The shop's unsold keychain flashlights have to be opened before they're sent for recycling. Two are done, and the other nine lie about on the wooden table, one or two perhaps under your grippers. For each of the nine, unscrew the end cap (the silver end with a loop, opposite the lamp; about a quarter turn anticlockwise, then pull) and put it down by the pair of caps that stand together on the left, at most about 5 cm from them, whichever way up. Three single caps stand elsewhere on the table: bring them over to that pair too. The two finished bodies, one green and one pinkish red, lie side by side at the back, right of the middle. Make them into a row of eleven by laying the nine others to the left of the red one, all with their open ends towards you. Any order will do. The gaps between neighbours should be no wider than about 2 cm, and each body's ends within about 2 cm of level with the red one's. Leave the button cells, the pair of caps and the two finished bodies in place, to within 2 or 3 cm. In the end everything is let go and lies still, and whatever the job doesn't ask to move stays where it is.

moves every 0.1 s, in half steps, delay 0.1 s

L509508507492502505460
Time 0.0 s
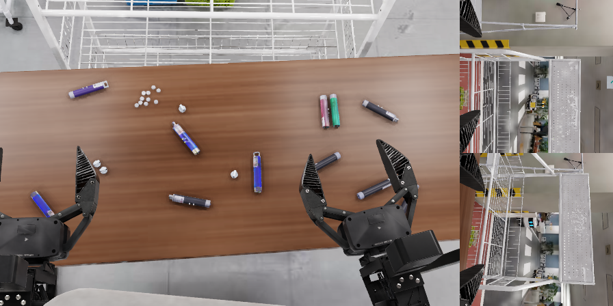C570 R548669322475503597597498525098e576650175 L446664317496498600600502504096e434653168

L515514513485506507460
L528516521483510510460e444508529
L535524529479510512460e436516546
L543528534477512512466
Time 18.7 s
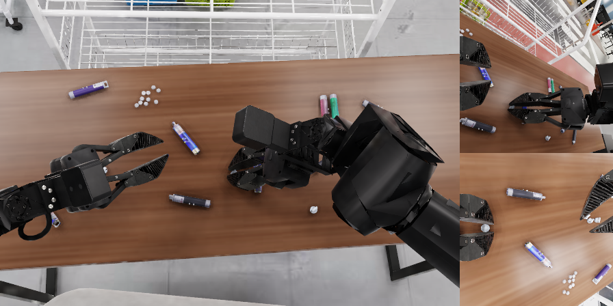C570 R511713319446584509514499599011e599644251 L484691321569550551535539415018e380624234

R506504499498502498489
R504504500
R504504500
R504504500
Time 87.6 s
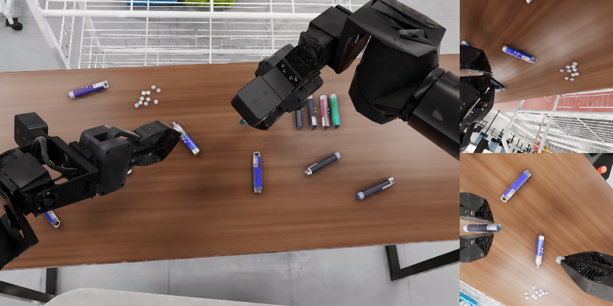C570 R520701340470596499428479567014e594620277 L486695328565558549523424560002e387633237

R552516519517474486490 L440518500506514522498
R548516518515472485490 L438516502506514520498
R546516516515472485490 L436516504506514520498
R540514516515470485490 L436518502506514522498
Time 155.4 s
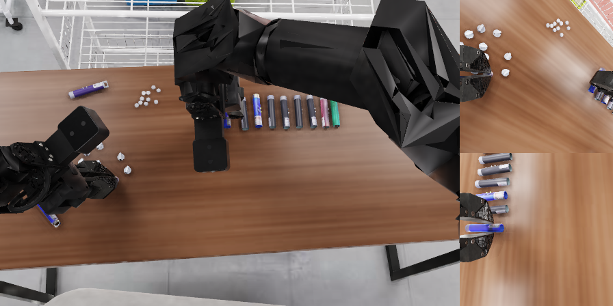C570 R511711346520596519402521495013e552600293 L462712314538588528560499420001e386629241

R504512502498502500514 L500506500502500500514
R504504504500502500506 L502502500502500500513
R505500506 L500500500500500500510
R506502503
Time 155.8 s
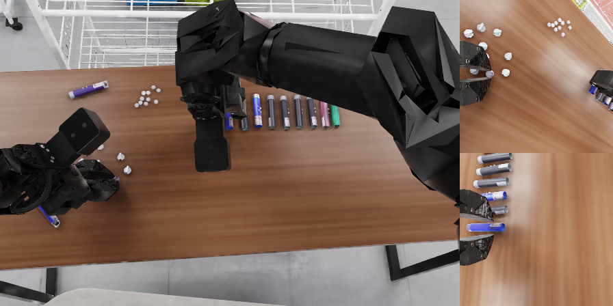C570 R510713345519597517402520496018e553603293 L462713313538588528560500420012e387629241

R507502505
R507500507
R507500507
R507500505
R507500505
R507500505
R507500507
R507500507
R507500507
R505500506
R505500506
R505500506
R504502504
R504502504
R504500504
R504500504
R504502504
R504502504
R504500504
R504502502
R504502502
R504500504
R504500504
R504502504
R504502504
R504500504
R504500504
R504502504
R502486502 L498486498
R502472500 L493470495
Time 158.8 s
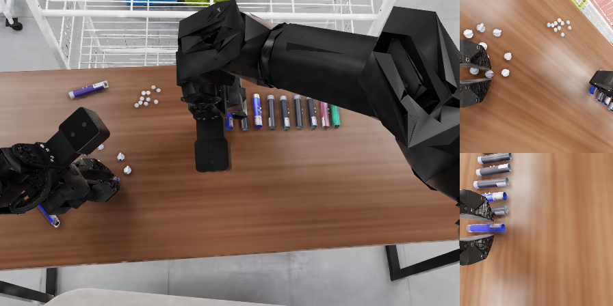C570 R511711345519597517402520496018e557601293 L462711313538588527560499420013e386628242

R498462496505506510500 L486460517503502506514
R497462490508510519500 L481460536501502510514
R498468478509514527500e604490492 L485468556501504512511
R493472471509516531500e609502484 L482484566501504516500
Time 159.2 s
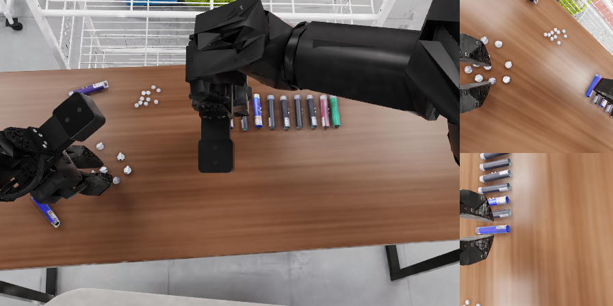C570 R510704344509597522400508504018e567598292 L458705319533591527558503419026e388626247

R494480460507516533500 L482494568499504516500
R492480459507516535500 L484498568498504516500
R498482458505516536500 L480500570499504516500
R496484458503516536500 L482500568499504516500
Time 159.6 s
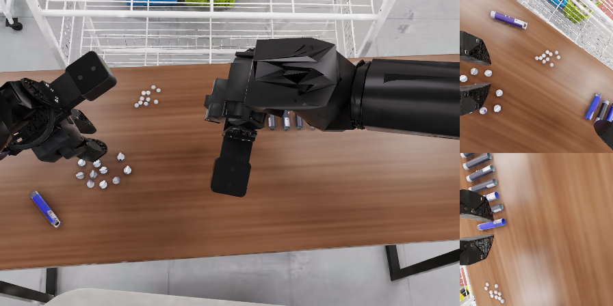C570 R508700336487595527403482516018e587600287 L455705332523594525555509417027e395622259

R498486458501516536500 L481500560498504516500e537464555
R498486456501516534500 L487500553498504516500e539464551
R498488460499516534500 L484500548499504516500
R496488462497516536500 L488500539499504516500
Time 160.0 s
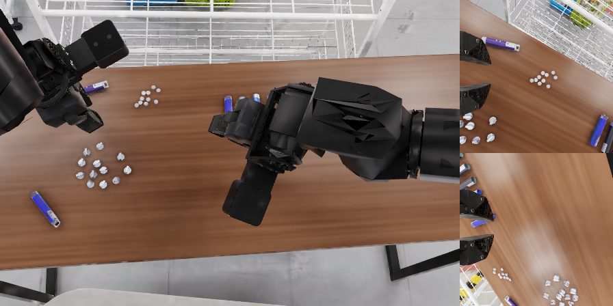C570 R507696328465588531414457526018e602603277 L452705343512597523551514415027e403617269

R503492470495516537500 L489500533498504516500
R501494472495514535500 L493500529498504516500
R504496476495514535500 L490500525498504516500
R502494476493514535500 L490500521496506516500
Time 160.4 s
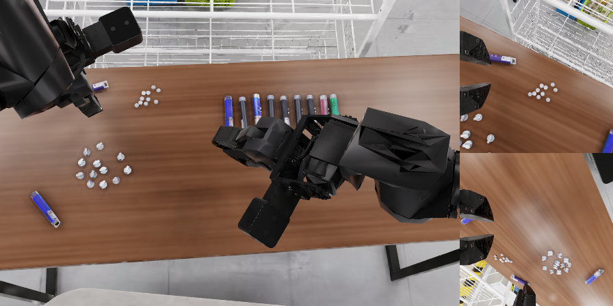C570 R506693323445577534432436536018e612606268 L450705349502598521546517413027e412613275

R504498480491512535500 L492500521496506516500
R502498484493510533500 L494500521497504514500
R509504493494508519500 L495500513499502508500
R507502491492508521500 L495500513499502510500
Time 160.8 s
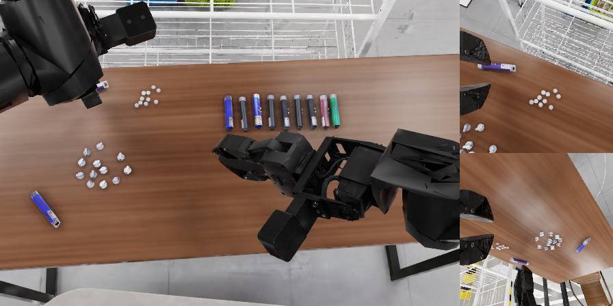C570 R506692319432565534450425544018e617608261 L449705352493598518542519411027e419610280

R503496492493510531500 L495500514497504514500
R510508495494506519500 L501498510497504508500e529484513
R508508495493504515500 L495498511499504508500e523484510
R504498496494506521500 L491498515499504510500
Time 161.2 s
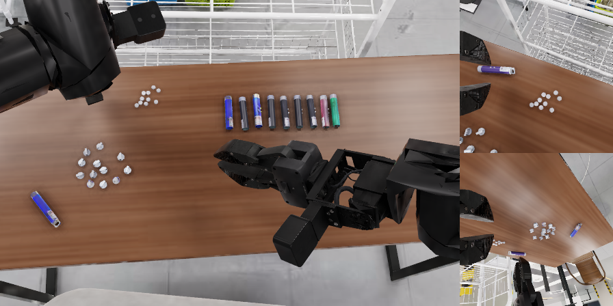C570 R505690318422553534466420549018e619610258 L447705354486598516539520410027e425608282

R508506495462526526500 L503500508499504506500
R508508499431546531500 L498500504
R504504502423548531500
R504506498423548531500
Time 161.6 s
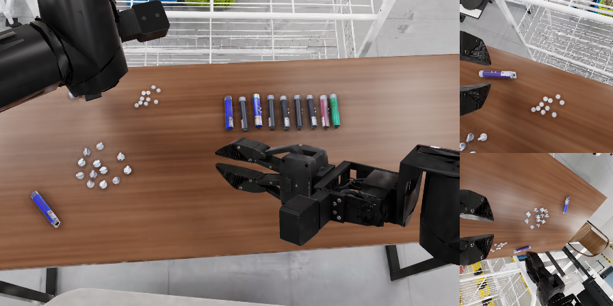C570 R505690317420550534501445583018e619612256 L448705355484597516537521409027e427607283

R506506501423548531500
R504506498423548531500
R504506500425548531500
R504506498425548531500
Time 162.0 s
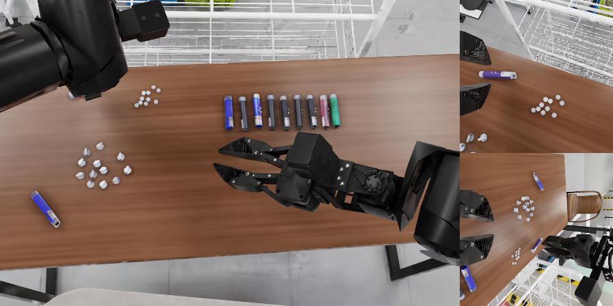C570 R505690317420549534542505591018e619613255 L448705355484597516537521409027e427607283

R506508497423548531500
R504506498423548531500
R504506498457526516500
R504506498492504501500
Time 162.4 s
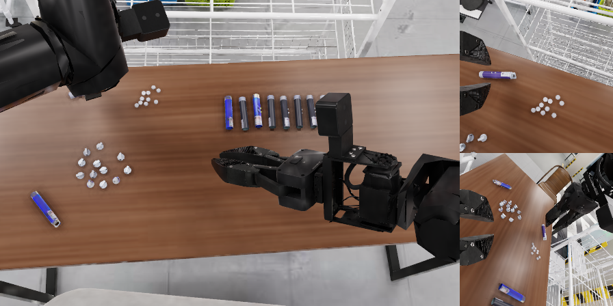C570 R505690317420549534559554560018e619614254 L448705355484597516537521409027e427607283

R504506498
R504506498
R504506500
R504506500
R504504500
R502504498
R502504498
R502504498
R502502498
R502504498
R502502498
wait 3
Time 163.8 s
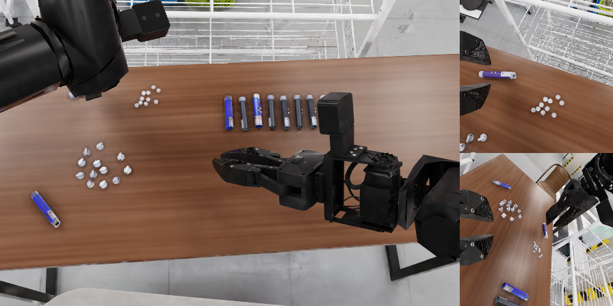C570 R505690317420550534559553561018e620614254 L448705355484597516537521409027e428608283

hold
L501510506
L503522510
L501528508500502500500
L501530506500504500500
L498528502
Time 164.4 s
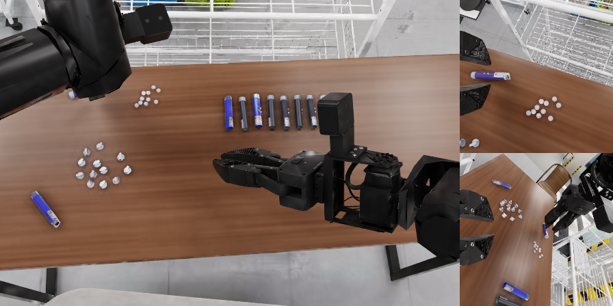C570 R505691317420550534559553560018e620614254 L449710357484597517535521409027e430610283

L500528500500504500500
L498520502
L498512500
L500504502500500500472
